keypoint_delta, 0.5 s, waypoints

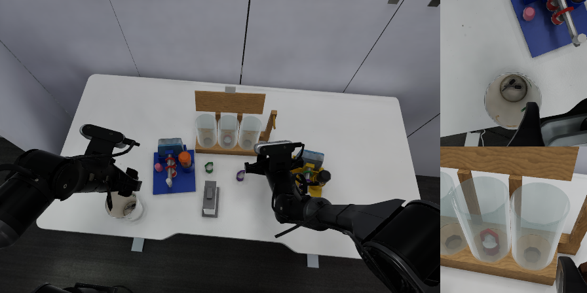R 126 670 306, -11 52 85, 99 2 12, 24. L -217 568 192, 9 95 30, 96 0 -27, 56. Camera 858, 0 91 42, 100 0 0

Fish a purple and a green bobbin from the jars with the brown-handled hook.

R512515536546500508525499494 L501500500499501501499501501
